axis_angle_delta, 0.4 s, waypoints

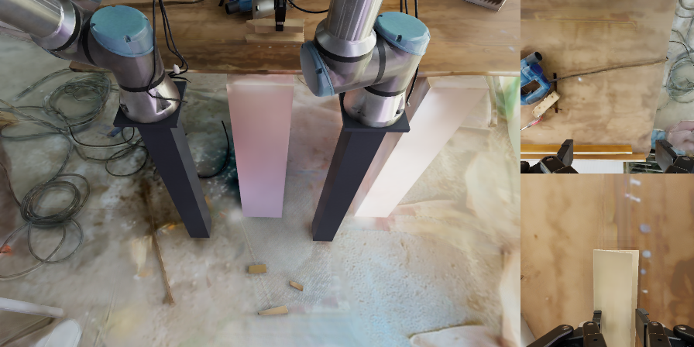R 283 -46 52, 1 0 -100, -100 -1 -1, 39. L 375 350 406, 45 0 -89, 0 100 0, 88. Camera -616 -16 607, 55 2 -84, 3 -100 0

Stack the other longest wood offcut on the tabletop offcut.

right position: 0.0 -0.1 -2.3; rotation: 0.05 0.23 -0.97 0.1; gripper: 0.0
